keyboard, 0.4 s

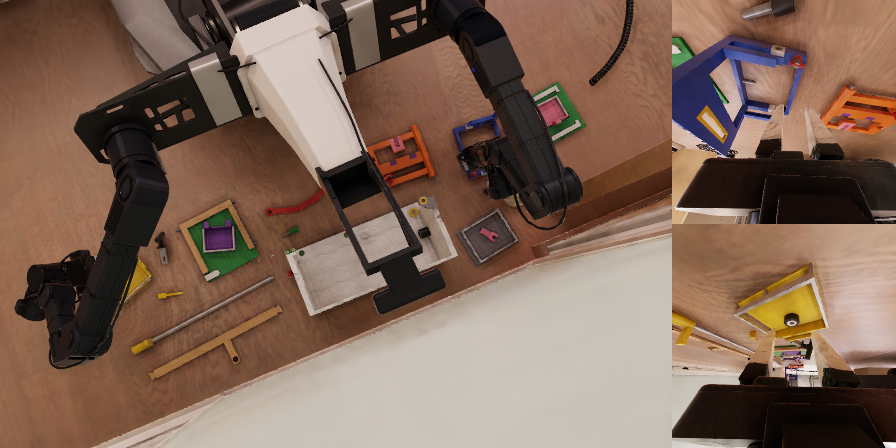R -545 1436 95, 47 87 13, -25 -1 97, 44. L 338 1407 374, -2 98 22, -91 8 -41, 24. Camera 1494, 0 99 15, 100 0 0

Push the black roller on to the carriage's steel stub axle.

L> a1 f15 w5 e3 j3
